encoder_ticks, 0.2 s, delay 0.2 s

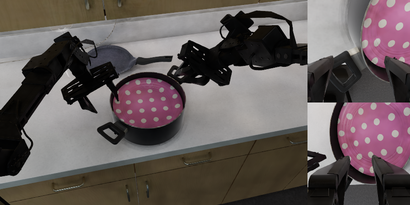R joints 2 19 14 55 29 -17, 521 -191 232, 56 41 -72, -23 -76 -61, 27. L joints -21 58 -51 -15 73 -28, 550 22 151, 5 -29 -95, 18 -94 30, 65. Camera 48 7 709, 64 -16 -75, -25 -97 0
2074,2259,2208,2672,2381,1859,27,1813,2703,1470,1878,2880,1726,65

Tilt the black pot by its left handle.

2070,2273,2200,2683,2399,1853,28,1838,2755,1485,1809,2804,1809,66
